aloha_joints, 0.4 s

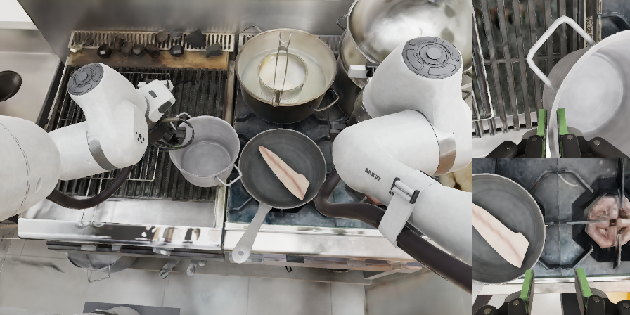R joints 17 -23 -4 -150 -6 137 18, 432 -217 271, 17 0 -98, 0 -100 0, 39. L joints -4 -6 -6 -151 -25 154 14, 458 207 171, 15 -21 -97, -2 -98 21, 9. Camera 71 -7 928, 43 6 -90, 7 -100 -3
[-0.070, -0.103, -0.110, -2.633, -0.442, 2.685, 0.239, 0.11, 0.295, -0.397, -0.078, -2.617, -0.101, 2.391, 0.323, 0.46]

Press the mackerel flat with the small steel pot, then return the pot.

[-0.042, -0.136, -0.019, -2.668, -0.535, 2.761, 0.432, 0.00, 0.295, -0.397, -0.078, -2.617, -0.101, 2.391, 0.323, 0.45]
